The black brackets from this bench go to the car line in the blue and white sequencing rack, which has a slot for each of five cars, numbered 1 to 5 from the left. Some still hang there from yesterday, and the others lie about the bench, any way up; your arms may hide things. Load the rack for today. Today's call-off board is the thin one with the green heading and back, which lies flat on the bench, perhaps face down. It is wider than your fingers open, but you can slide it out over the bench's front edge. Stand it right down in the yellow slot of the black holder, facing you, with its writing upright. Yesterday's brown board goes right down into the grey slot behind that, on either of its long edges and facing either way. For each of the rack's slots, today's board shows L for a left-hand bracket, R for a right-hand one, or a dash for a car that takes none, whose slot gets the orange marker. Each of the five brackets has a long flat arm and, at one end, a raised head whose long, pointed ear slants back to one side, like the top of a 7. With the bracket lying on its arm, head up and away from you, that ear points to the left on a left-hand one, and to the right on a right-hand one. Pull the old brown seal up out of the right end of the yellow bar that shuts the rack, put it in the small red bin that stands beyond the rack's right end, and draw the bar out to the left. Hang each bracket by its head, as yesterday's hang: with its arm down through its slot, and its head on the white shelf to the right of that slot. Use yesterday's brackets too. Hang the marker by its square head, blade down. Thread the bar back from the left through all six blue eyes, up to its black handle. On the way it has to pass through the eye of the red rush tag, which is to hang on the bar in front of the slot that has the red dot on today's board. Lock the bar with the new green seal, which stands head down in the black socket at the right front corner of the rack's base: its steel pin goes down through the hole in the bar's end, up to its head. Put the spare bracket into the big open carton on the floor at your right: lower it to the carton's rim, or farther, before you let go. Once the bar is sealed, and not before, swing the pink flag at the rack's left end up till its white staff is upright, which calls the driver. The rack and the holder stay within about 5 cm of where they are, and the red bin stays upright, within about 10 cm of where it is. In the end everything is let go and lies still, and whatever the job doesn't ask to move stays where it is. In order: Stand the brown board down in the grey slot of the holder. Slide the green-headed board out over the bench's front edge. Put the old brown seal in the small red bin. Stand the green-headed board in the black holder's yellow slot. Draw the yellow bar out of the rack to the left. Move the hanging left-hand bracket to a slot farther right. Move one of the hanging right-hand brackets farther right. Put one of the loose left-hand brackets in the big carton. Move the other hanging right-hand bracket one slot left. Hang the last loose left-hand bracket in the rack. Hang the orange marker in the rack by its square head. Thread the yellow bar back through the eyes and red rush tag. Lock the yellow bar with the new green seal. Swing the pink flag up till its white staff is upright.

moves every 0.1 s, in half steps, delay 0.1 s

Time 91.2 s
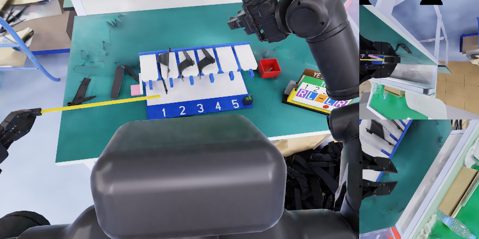C560 R545627413489562578583462541023e596614312 L386667351535526590497404529018e384622217

R428512475513506519500e490542479 L558512520478500496490
R442518474513508515500 L558508520478500496490e501508508
R432522469515510517500 L558512520476500496490e499508514
R433522467513508517500 L554504520480500495490
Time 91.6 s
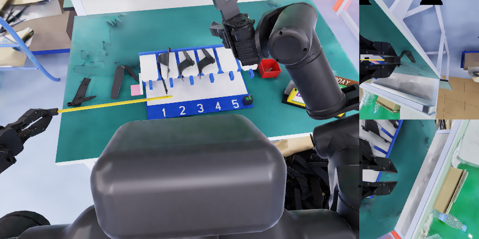C560 R531628409488550586590469530023e591625308 L396672355535543583494412548018e383622218

R435528462511508517500e476550466 L551504518478500496490
R439528460511510519500e475552462 L549506517476500496490
R437532458509508517500 L549504515478502496490
R441532456509508519500 L545504513478502496490e496514534
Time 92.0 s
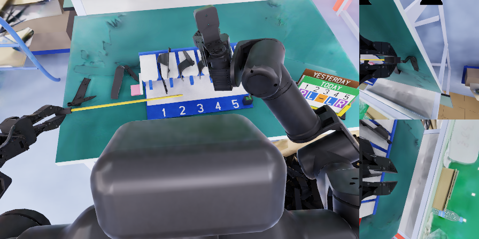C560 R519632403490539591596478520023e585637301 L405675357536557574491423563018e381623223

R443534454510508521500 L541502513478502496490e503522536
R444538452507508520500 L541498515479500493490
R444538452507508520500 L537498513477500494490
R442536452507510520500 L537498509476502496490
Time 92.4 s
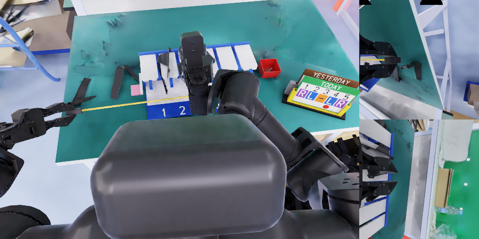C560 R509637395492530595599491511023e579646291 L413677359538568562489436576018e381625231

R444540452505508520500 L533498510478502496490e515536545
R441542458508508522500 L535496508476502496490e525550546
R441544464510510521500 L537496509473498492490
R450540471505508516500 L525490512482500495490
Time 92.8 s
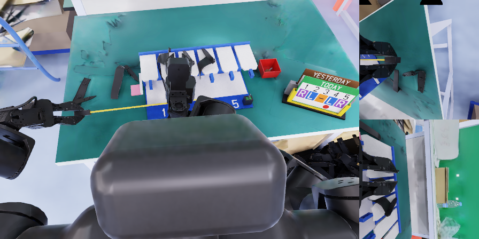C560 R499643387496521598600506503023e572652283 L419679359541578547487454588018e382629241

R473530510501502508500 L527496508477502494490e522530557
R487520547e490486535 L530500504465500492490e531536572
R500510558e497480546 L539496511465500490490
R502504552 L537492511467500492490
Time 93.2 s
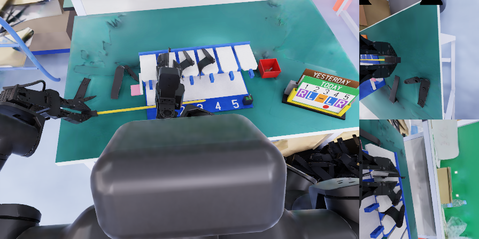C560 R493649390496520598599512501023e566653282 L425680358545585528486476596018e386633254

R500502530 L535508508467500492490
R501498512 L533518508470502494490
R498496502e510488521 L519528507482500497490
R500496502e512486525 L507528508
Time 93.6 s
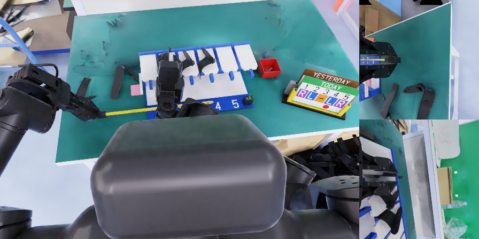C560 R493650395497520598599512501023e566651286 L431683359549587508486499599018e390634268

R500496504 L500528504
L502522502
L502520500
Re511488519 L502516502e496496500
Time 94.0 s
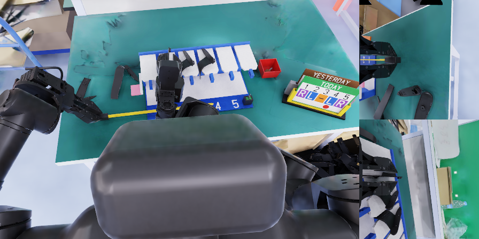C560 R493649395496520598599512501023e567650288 L432688359549587507486500599018e391635269

Re512486523 L502514502e496496502
R500496502 L498510502
L498510502
L500514502
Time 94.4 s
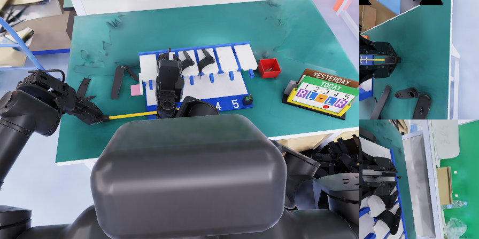C560 R493649395497520598599512501023e569649290 L432690359549587507486500599018e391635269

L500512500
Re507490516 L500508500
Re507490516
hold
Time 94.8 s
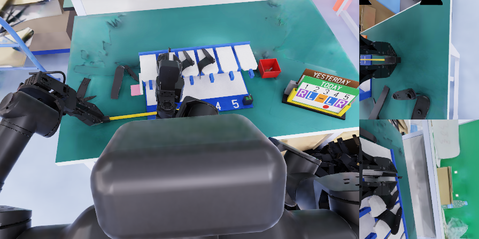C560 R493649395496520598599512501023e569648292 L432692359549587507486500599018e391635268

hold
hold
R498502500500502500476
R498500500500502500476
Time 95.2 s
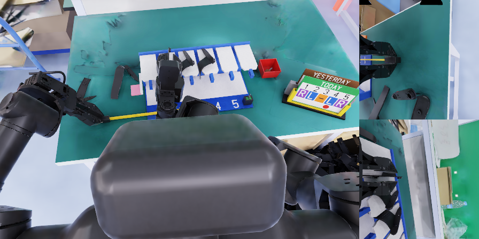C560 R493649395497520598599512501019e570648292 L432692359549587507486500599018e391635268

R496498500500500500484
hold
hold
hold
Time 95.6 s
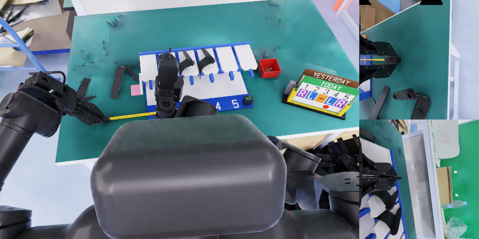C560 R493649395497520598599512501003e569647292 L432692359549587507486500599018e391635268

R503488482 L500502500498500500514
R503476464 L500502500498500500514
R506482443 L500502500500500500512
R511494431 L500496502502500500505
R510504441 L502496502
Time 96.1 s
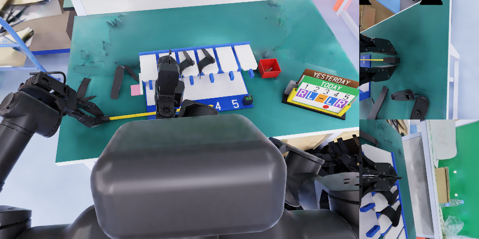C560 R494646387497520598599512501003e572648290 L432692359549587506486500599030e391635269

R510502441 L494484500
R511502433e510522449 L484472499
R510502441e506524445 L482470499
R522496444 L482466499
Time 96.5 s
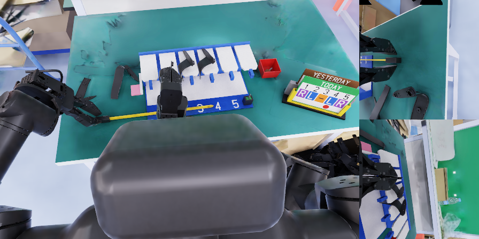C560 R495646374497519598599511501003e576651284 L430689359549587507486500599030e390634268

R532482444 L482462497
R533480450 L480462499
R539474461500500502497e524512444 L486470499
R550466468e528510438 L488476501
